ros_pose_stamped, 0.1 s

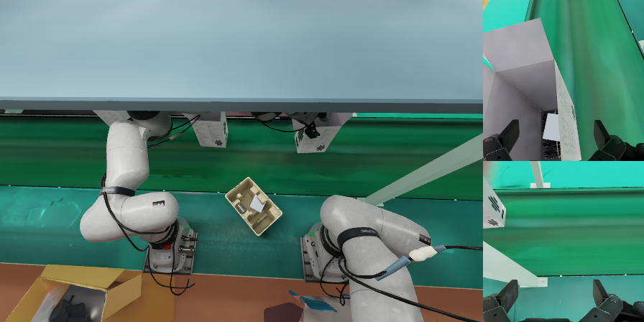R 134 -687 408, 51 -3 -86, -2 -100 2, 89. L 440 -292 230, 15 -65 -75, -98 2 -21, 89. Camera -100 -7 901, 47 5 -88, 5 -100 -4
right_pose: {position: {x: 0.1341, y: -0.6867, z: 0.4079}, orientation: {x: 0.964, y: -0.009, z: 0.266, w: 0.013}}
right_gripper: {position: 0.0892}
left_pose: {position: {x: 0.4402, y: -0.2919, z: 0.2303}, orientation: {x: 0.627, y: -0.694, z: 0.309, w: 0.173}}
left_gripper: {position: 0.0885}

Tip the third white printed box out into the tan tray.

left_pose: {position: {x: 0.4400, y: -0.3069, z: 0.2365}, orientation: {x: 0.642, y: -0.691, z: 0.278, w: 0.183}}
left_gripper: {position: 0.0892}
